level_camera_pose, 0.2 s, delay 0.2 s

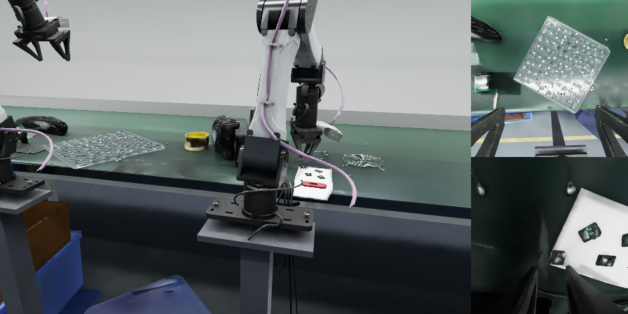R 193 299 905, 3 100 6, 6 6 -100, 27. L -524 37 1013, 13 89 44, 97 -2 -26, 90. Camera 337, 0 32 95, 100 0 0
R548575476503600506506506400027 L369509503513589544597498474090

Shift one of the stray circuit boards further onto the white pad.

R548575476503600505506505400026
